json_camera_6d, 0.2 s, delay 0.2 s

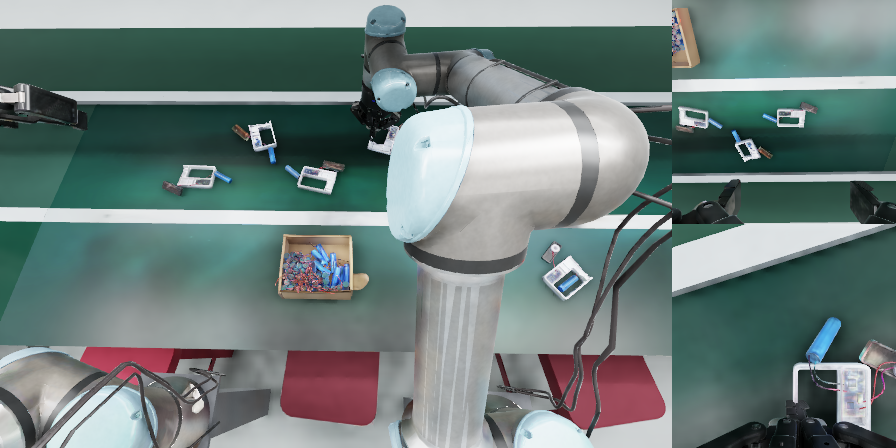R 100 -248 925, 2 43 90, 94 29 -16, 2. L -371 -134 448, 4 -6 100, -100 -3 4, 87. Camera 766, -2 -42 -91
{"right": {"position": [0.100, -0.248, 0.925], "rotation": [0.328, -0.855, 0.401, 0.944, 0.286, -0.161], "gripper": 0.002}, "left": {"position": [-0.371, -0.134, 0.448], "rotation": [-0.030, 0.998, 0.059, -0.999, -0.032, 0.039], "gripper": 0.087}}

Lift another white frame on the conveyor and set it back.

{"right": {"position": [0.100, -0.261, 0.898], "rotation": [0.329, -0.856, 0.399, 0.944, 0.288, -0.160], "gripper": 0.000}, "left": {"position": [-0.371, -0.134, 0.448], "rotation": [-0.030, 0.998, 0.058, -0.999, -0.032, 0.039], "gripper": 0.088}}
